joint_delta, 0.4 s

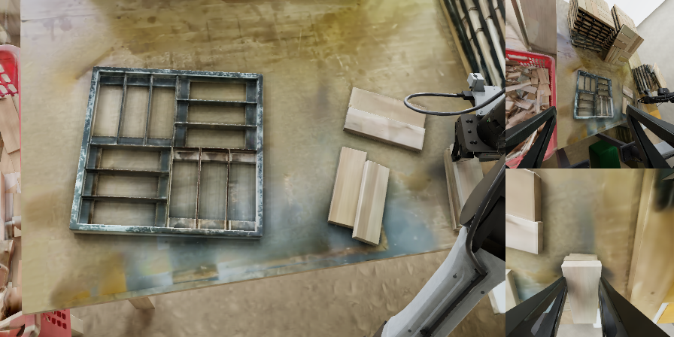R joints -32 127 102 -65 0 -31, 361 -457 47, 0 0 -100, -2 -100 0, 44. L joints 41 78 97 -82 46 16, 279 309 353, 70 -35 -62, 1 -87 50, 98. Camera -2 4 852, 38 -9 -92, -3 -100 8

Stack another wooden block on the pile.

R502497499492502502521
